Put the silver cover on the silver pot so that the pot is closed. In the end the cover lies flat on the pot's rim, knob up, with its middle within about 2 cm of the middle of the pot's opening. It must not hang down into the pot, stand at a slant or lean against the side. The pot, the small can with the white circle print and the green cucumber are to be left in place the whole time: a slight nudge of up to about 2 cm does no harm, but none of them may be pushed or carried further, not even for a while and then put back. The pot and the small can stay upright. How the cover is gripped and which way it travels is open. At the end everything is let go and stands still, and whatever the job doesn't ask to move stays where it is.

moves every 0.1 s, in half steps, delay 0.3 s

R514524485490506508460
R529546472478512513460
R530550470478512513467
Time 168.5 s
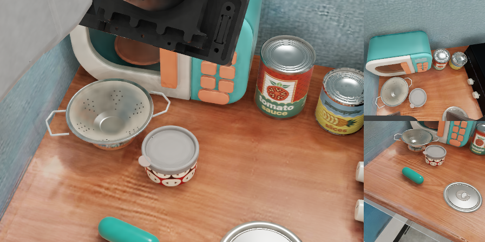C549 R498584343526571566593501463073

R527572463468514521489
R523590456460512527508
R516584459463510526500
R517588455460512527500
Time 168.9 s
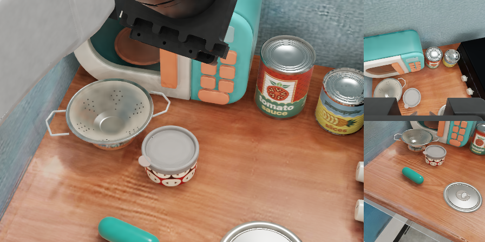C549 R504585341529573562590501457024

R516586450460512529500
R510574457467510527500
R513582454464512528500
R512584451462512530500
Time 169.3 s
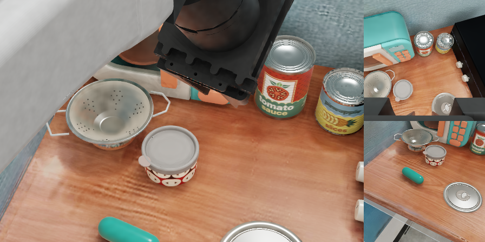C549 R509594337527582550586502450026

R506574456467510527500
R509582455464512530500
R510584451462514530500
R506572458467512527500
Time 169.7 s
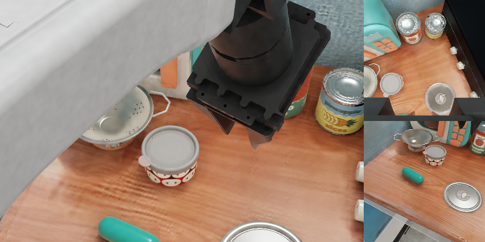C549 R514603332523590537582502443026

R506574456466512529500
R504568458467512527500
R506566458467512525500
R500554465474510521500
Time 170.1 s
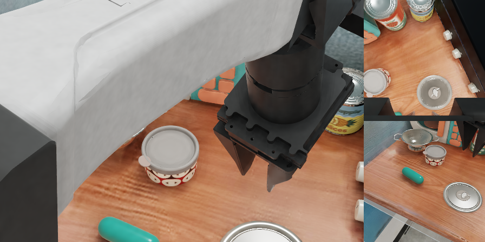C549 R518614328515596522578502437026

R496548466475510519500
R495542470477510517500
R495544470477510517500
R495544468477510517500
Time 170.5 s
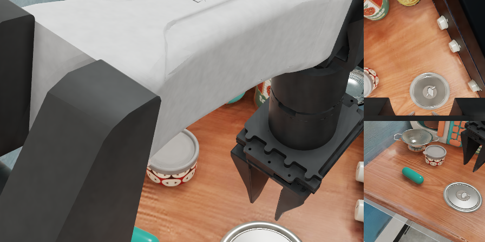C549 R520620326509599513575502434026

R495538468478508515500
R495536468478508515500
R495534470478508513500
R495534468478508513500
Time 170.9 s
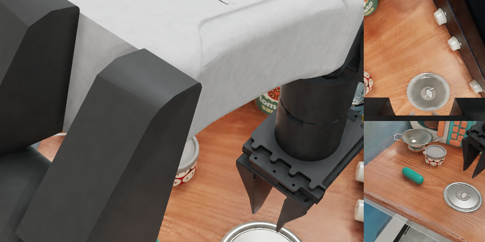C549 R521624325506599509573502432026

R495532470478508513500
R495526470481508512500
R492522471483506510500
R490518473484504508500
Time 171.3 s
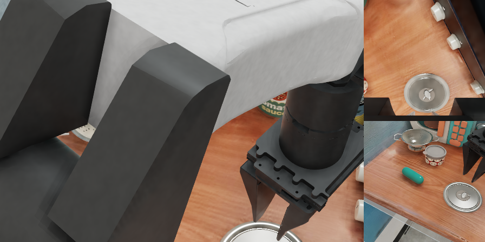C549 R521627324503600506572502430026

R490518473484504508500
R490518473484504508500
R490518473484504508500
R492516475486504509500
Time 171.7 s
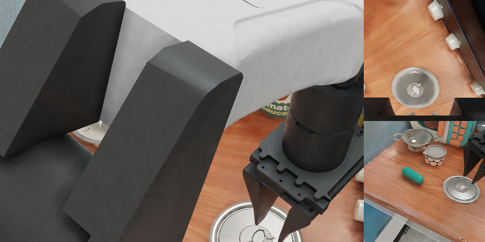C549 R522628324502600504571502430026

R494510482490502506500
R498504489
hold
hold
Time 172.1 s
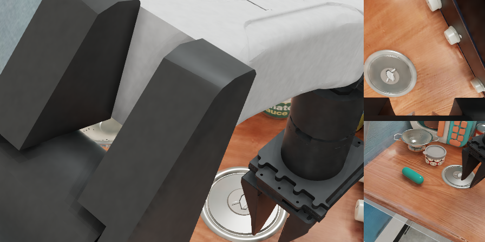C549 R521630321499600499570500429026

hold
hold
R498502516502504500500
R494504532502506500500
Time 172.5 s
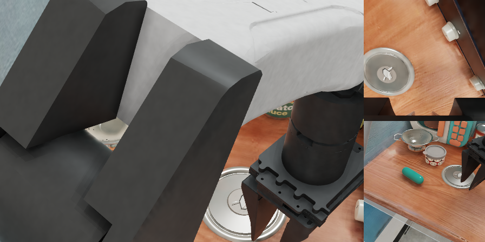C549 R521630320499600497570499428026

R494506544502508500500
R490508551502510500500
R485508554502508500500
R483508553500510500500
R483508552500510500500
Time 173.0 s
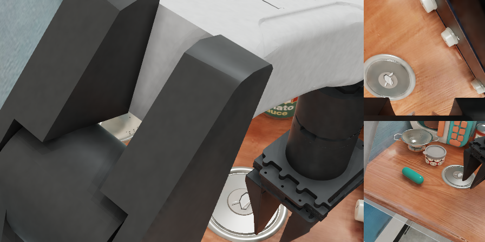C549 R522631323499600497567499426026

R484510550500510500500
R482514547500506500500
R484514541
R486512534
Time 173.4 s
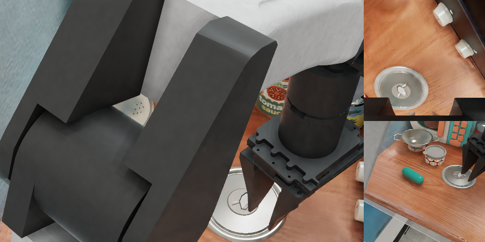C549 R520632331499600498563499423026

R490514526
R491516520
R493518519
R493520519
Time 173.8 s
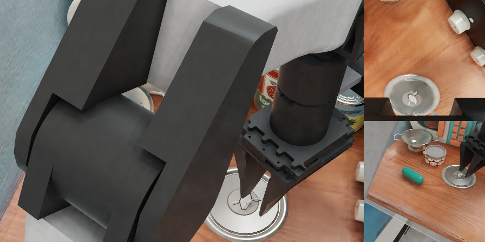C549 R519635336499600497561498421026

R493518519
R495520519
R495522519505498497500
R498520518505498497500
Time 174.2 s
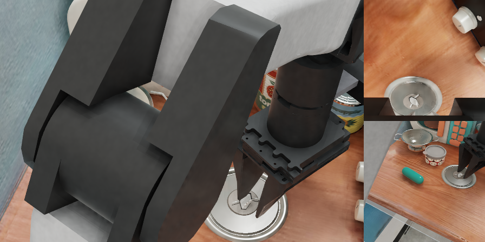C549 R518636336497600495561498421026

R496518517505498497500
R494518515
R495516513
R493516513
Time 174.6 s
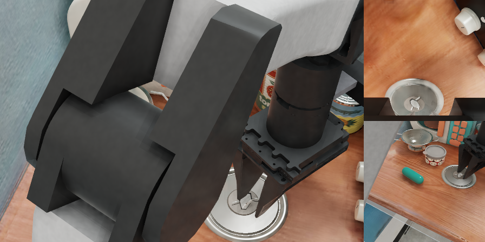C549 R518637337498600496561498421026

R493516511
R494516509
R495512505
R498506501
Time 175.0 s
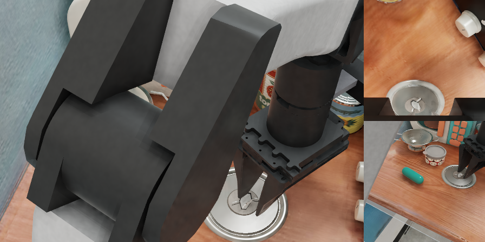C549 R518638338499600497561498421026

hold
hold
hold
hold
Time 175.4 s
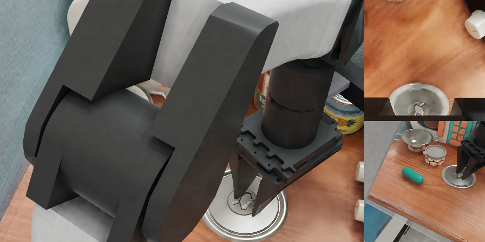C549 R518640339499600497562498421026

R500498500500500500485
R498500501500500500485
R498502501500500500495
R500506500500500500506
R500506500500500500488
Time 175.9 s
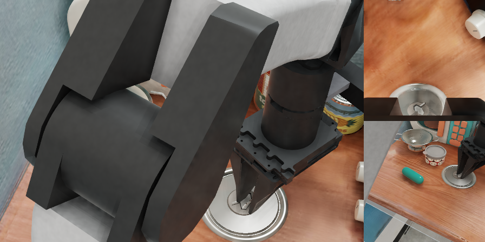C549 R518640339499600497561498421011

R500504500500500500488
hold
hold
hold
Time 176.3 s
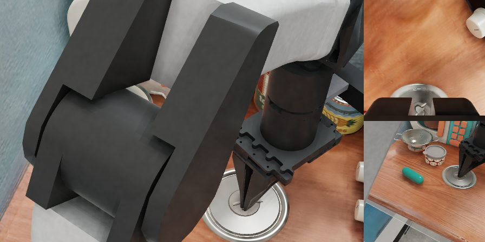C549 R518640339499600497561498421001

R500500502
R500496502
R500484502
R500470502
R500442502500504500499
R499412504500510500499
R482382514502524500499
R460366519500536500499
R433388523497542503499
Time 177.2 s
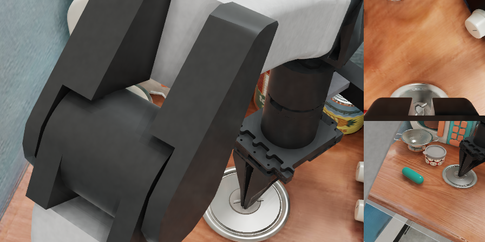C549 R518638339499600497561499421001

R413412526497542503499
R410434524497540503499
R411446526498540501499
R420450534502542500499
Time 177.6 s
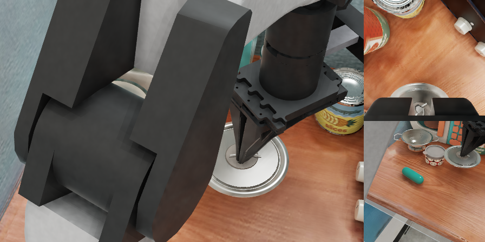C549 R514626346500600499548499413001

R425452539504542499499
R426456542507542498499
R426462544507542498499
R432466543507540498499
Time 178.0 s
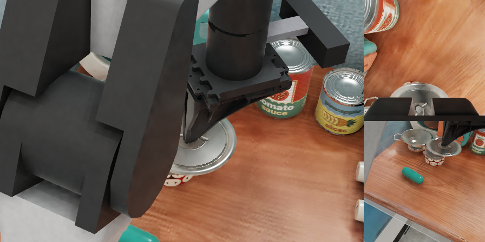C549 R500625351498600495534495406001

R451466533507532498499
R462470528507528498499
R471472526506526499499
R472474524506522499499
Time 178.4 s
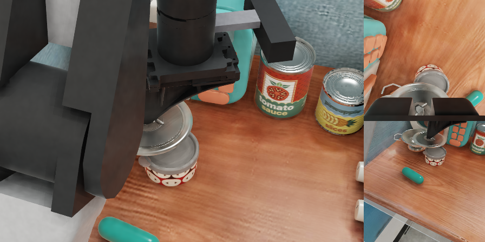C549 R488625357499600494518495402001

R474476524506518499499
R475478525506514499499
R480480522506514499499
R486480523506512499499
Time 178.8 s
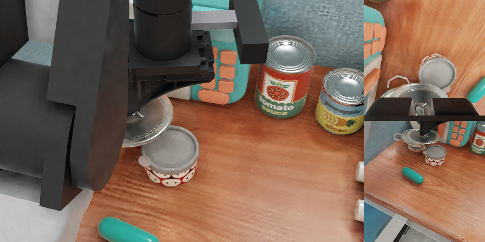C549 R483625360499600494506494400001

R487484521506510499499
R487484521506510499499
R487486521504508499499
R491486520504506499499
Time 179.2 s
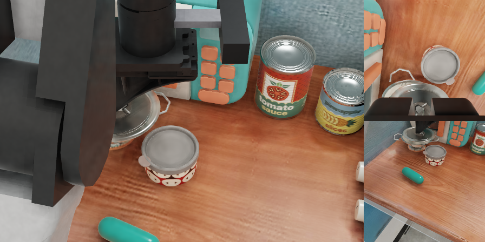C549 R479625362499600495500495400001

R498486518504504499499
R501484513
R502482511
R502482511
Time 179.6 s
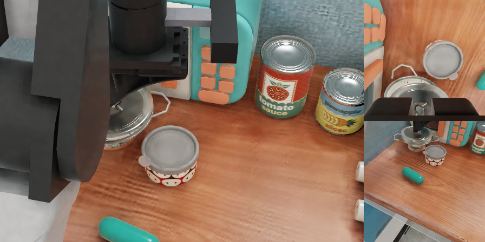C549 R477625363499600495497495400001

R502482511
R502484507
R500492500
R499498494
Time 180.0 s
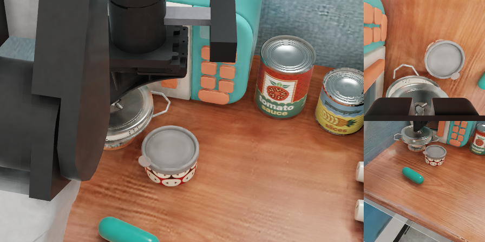C549 R477625364499600496496496400001

R498500491
R499500494
R499500496
hold
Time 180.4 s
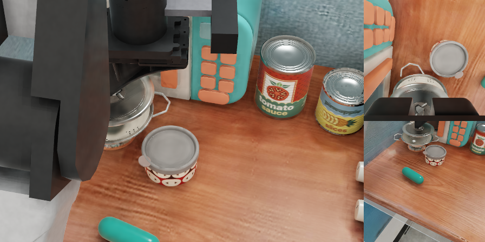C549 R477623366500600498496498400001

hold
hold
hold
hold
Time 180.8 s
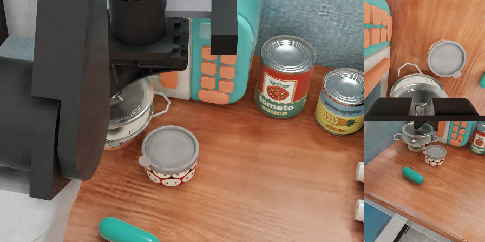C549 R477623365500600497496497400001

R500510502
R498520501
R498520501
R496526499
R498532500
R498538500
R499534504
R499532506
R501530506
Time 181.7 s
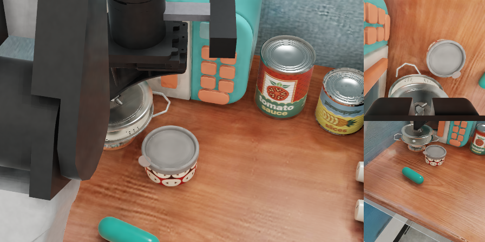C549 R477625364499600496496496400001

R499528506
R499522504
R499520504
R499518504
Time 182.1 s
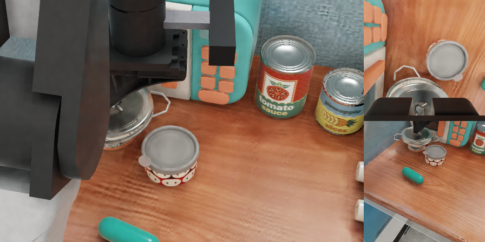C549 R477627364499600496496496400001

R500518502
R500518502
R500514502
R499508504
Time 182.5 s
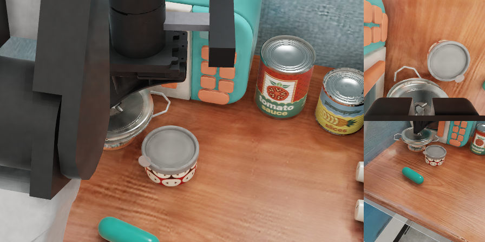C549 R477628365500600496496496400001

R499502504
hold
hold
hold
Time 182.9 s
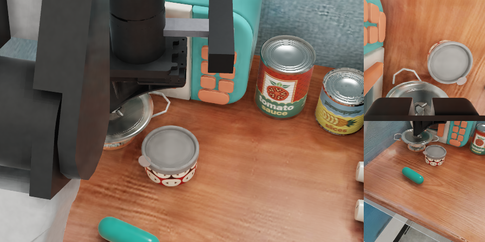C549 R477629365500600496496496400001

R500500498500500500514
R500500498500500500509
R500498498500500500508
hold
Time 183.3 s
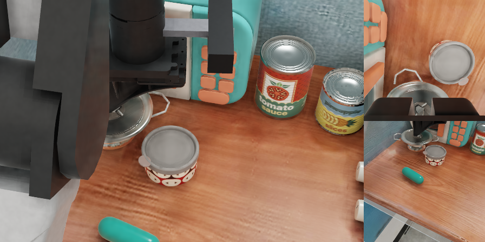C549 R477630365500600497496497400001

hold
hold
hold
R500478498
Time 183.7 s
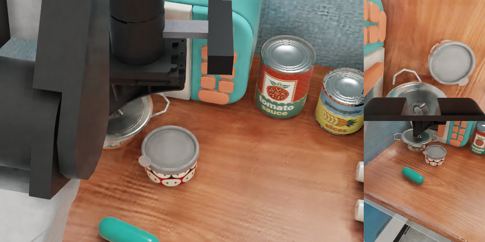C549 R477630365500600497496497400008

R501458496
R501434488500500500519
R500412482502500500519
R498404465500500500509
R496400450
R496412456
R501428469
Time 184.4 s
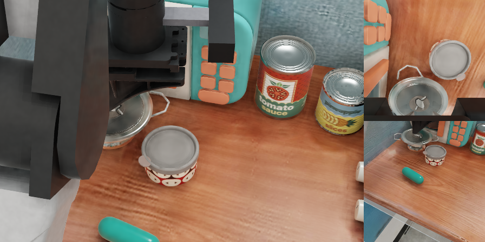C549 R477625365500600497496497400028

R502448482
R502460490
R504462493
R504462493
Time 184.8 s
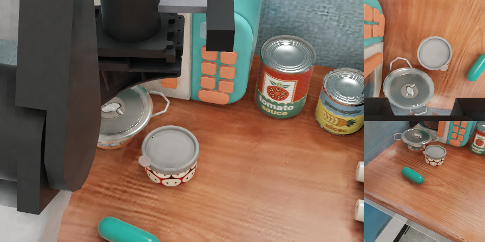C549 R476618360499600495496495400028

R503466495
R501472496
R501484496
R500496498
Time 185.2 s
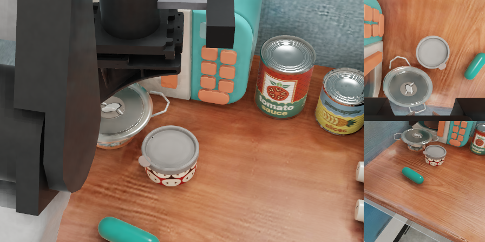C549 R476616360499600495496495400028

R502504499
R502506500
R502506500
R502506500
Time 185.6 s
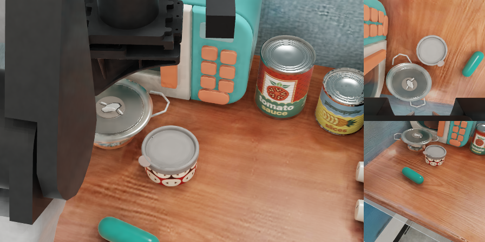C549 R476613359500600498496498400028

R502506500
R502506500
R502506500
R500506500
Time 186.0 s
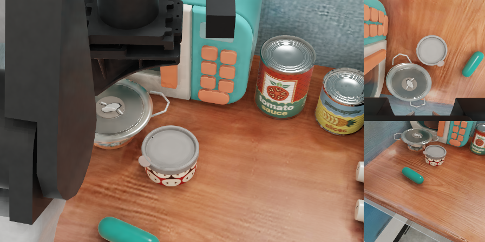C549 R476613359500600498497498400028

R500506500
R500504498
R500504498
R500504498
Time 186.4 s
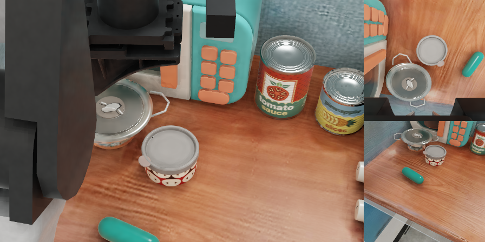C549 R476613359500600498497498400028

R500504500
R500504500
R500504500
R500504500
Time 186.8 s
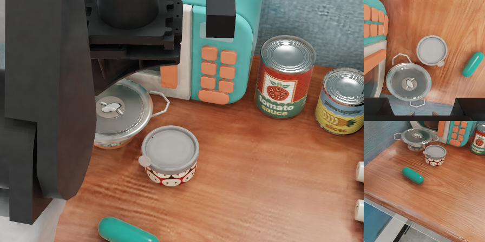C549 R476613359500600498497498400028

R500504500
R500504500
R500504500
R500504500
R500504500
R500504500
done
